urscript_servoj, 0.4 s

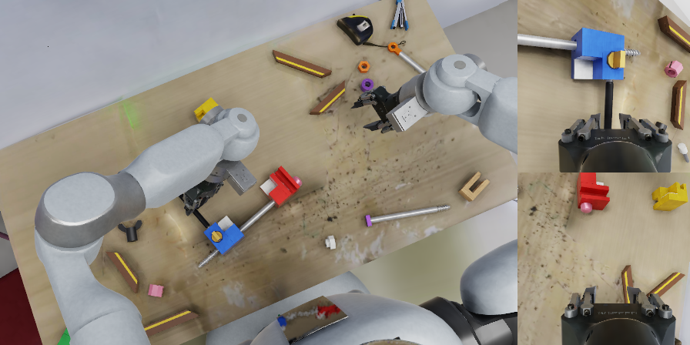R joints -53 15 -10 108 -10 -7 -50, 391 -317 138, 27 28 -92, 92 20 33, 49. L joints -4 -82 90 -70 7 0 84, 371 105 42, -18 44 -88, -27 84 47, 30. Camera 145 41 1239, 20 -9 -98, -42 -91 0
servoj([-0.9165, 0.2691, -0.1773, 1.8919, -0.1767, -0.1214, -0.8770]) # right
rq_move(133) # right
servoj([-0.0720, -1.4300, 1.5626, -1.2300, 0.1152, 0.0042, 1.4582]) # left
rq_move(181) # left

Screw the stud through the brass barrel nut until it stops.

rq_move(130) # right
servoj([-0.0701, -1.4548, 1.5745, -1.2010, 0.1178, -0.0256, 1.4739]) # left
rq_move(180) # left
